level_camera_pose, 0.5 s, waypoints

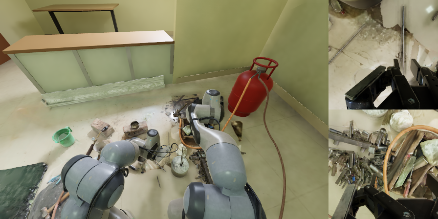R 266 751 544, 5 100 4, -42 -2 91, 88. L -71 1019 463, 2 100 -2, -67 0 -74, 28. Camera 1115, 0 71 71, 100 1 0
R567688386505600504458498591088 L482755366502600498433500426028

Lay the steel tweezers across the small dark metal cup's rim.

R567688386505600504459498591088 L485776360500600500434500425028
